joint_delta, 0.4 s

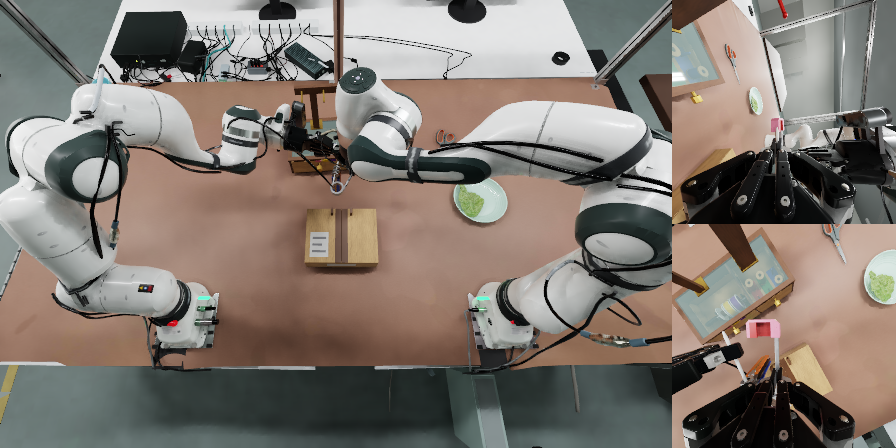R joints 35 10 21 -106 -7 116 88, 357 -35 269, 6 -3 -100, -49 -87 0, 6. L joints -4 22 -30 -119 -92 115 59, 425 1 276, -22 -97 -12, -21 -8 98, 5. Camera -110 8 1027, 37 1 -93, 0 -100 -1

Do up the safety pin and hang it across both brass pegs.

R500503502502500501501494 L480565504602625444480495
